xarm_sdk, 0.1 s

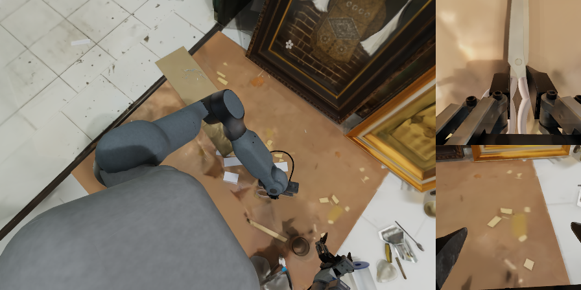R 433 -332 240, 81 21 -55, 25 -97 0, 101. L 398 -61 37, 16 -16 -97, -71 -71 0, 16. Camera 108 11 1199, 15 23 -96, 84 -55 0
right.set_servo_cartesian([433.5, -332.0, 239.7, 179.6, -57.0, 14.6])
right.set_gripper_position(850)
left.set_servo_cartesian([397.8, -60.8, 37.1, 179.9, -13.3, -45.0])
left.set_gripper_position(131)

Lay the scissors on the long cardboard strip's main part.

left.set_servo_cartesian([395.5, -55.7, 45.1, 179.8, -13.3, -44.6])
left.set_gripper_position(0)
